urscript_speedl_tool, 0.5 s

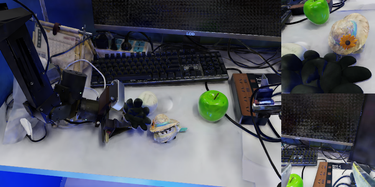R 297 350 447, 2 -9 100, 99 -11 -3, 88. L -21 543 520, 92 36 12, 5 19 -98, 48. Camera 565, 0 66 75, 100 0 0

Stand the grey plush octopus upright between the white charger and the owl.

speedl(in_tool([0.000, 0.000, 0.000, 0.00, 0.00, 0.00]), a=5) # right
rq_move(0) # right
speedl(in_tool([0.001, -0.001, 0.000, 0.00, 0.00, 0.00]), a=5) # left
rq_move(182) # left
